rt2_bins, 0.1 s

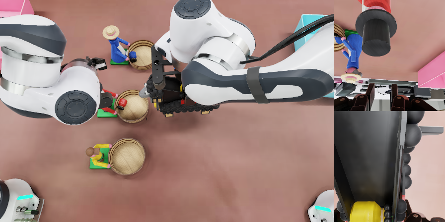R 343 -37 179, -2 -2 -100, 99 12 -2, 73. L 399 280 250, 69 30 -66, -33 94 8, 25. Camera -4 -1 896, 36 3 -93, 3 -100 -2

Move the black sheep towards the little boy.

0 121 129 128 128 128 128 161 128 128 128 128 128 128 186
